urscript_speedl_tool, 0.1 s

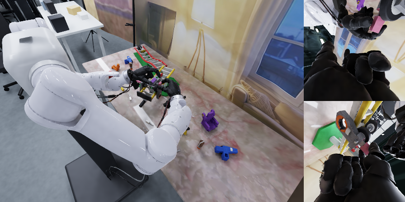R 53 569 635, -87 -1 50, -49 -13 -86, 19, tips -12 -136 178, -11 -168 180, -18 -134 104, -4 -136 98, 14 -135 95. L 19 491 582, 59 -5 -81, 72 -42 55, 38, tips 3 128 197, 6 178 185, 1 131 108, 14 131 99, 30 132 94. Camera 773, 0 75 66, 100 0 0

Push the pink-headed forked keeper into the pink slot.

speedl(in_tool([0.023, -0.001, 0.001, 0.00, 0.00, 0.00]), a=5) # right
rq_move(249) # right
set_thumb([0.000, 0.000, 0.000]) # right
set_index([0.000, 0.000, 0.000]) # right
set_middle([0.000, 0.000, 0.000]) # right
set_ring([0.000, 0.000, 0.000]) # right
set_little([0.000, 0.000, 0.000]) # right
speedl(in_tool([0.000, 0.000, 0.000, 0.00, 0.00, 0.00]), a=5) # left
rq_move(144) # left
set_thumb([0.000, 0.000, 0.000]) # left
set_index([0.000, 0.000, 0.000]) # left
set_middle([0.000, 0.000, 0.000]) # left
set_ring([0.000, 0.000, 0.000]) # left
set_little([0.000, 0.000, 0.000]) # left
